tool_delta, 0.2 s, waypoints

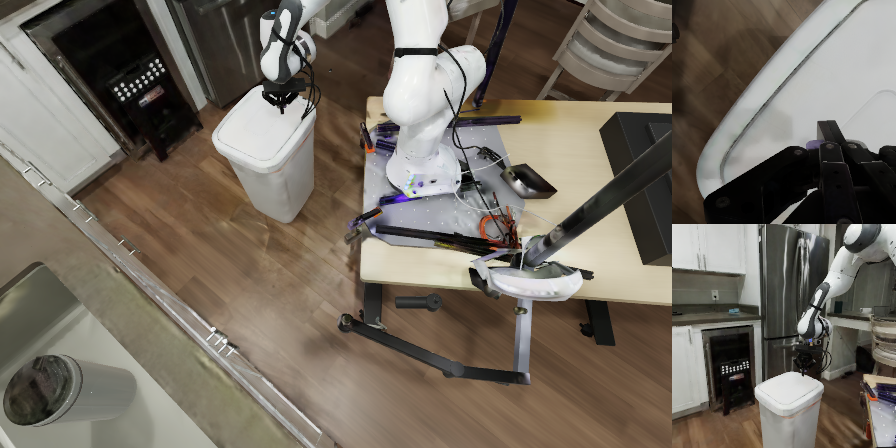R -195 996 965, -6 99 -10, -97 -8 -22, 0. Camera 773, 0 89 45, 100 0 0

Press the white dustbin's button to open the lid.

R463493503498505517499
